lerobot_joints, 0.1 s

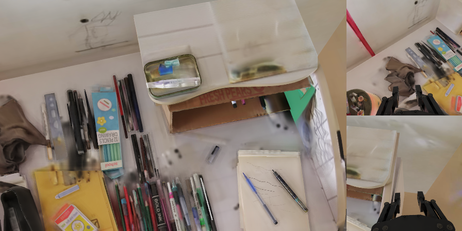R joints -8 18 21 -119 -9 56 49, 457 -301 229, 76 25 -60, 32 -95 1, 31. L joints 31 33 -44 -113 -11 39 -59, 356 426 211, 72 -30 -63, -41 -91 -3, 30. Camera 150 80 905, 34 -3 -94, -8 -100 0
{"right_j1.pos": -8.0, "right_j2.pos": 17.8, "right_j3.pos": 21.1, "right_j4.pos": -118.6, "right_j5.pos": -9.3, "right_j6.pos": 56.0, "right_j7.pos": 48.6, "right_grip.pos": 43, "left_j1.pos": 30.6, "left_j2.pos": 33.4, "left_j3.pos": -43.6, "left_j4.pos": -113.3, "left_j5.pos": -11.3, "left_j6.pos": 39.2, "left_j7.pos": -59.0, "left_grip.pos": 42}

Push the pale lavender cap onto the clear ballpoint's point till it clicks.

{"right_j1.pos": -12.3, "right_j2.pos": 18.7, "right_j3.pos": 15.9, "right_j4.pos": -123.6, "right_j5.pos": -11.0, "right_j6.pos": 58.3, "right_j7.pos": 49.5, "right_grip.pos": 29, "left_j1.pos": 31.5, "left_j2.pos": 40.5, "left_j3.pos": -36.7, "left_j4.pos": -116.3, "left_j5.pos": -7.6, "left_j6.pos": 42.9, "left_j7.pos": -59.6, "left_grip.pos": 29}
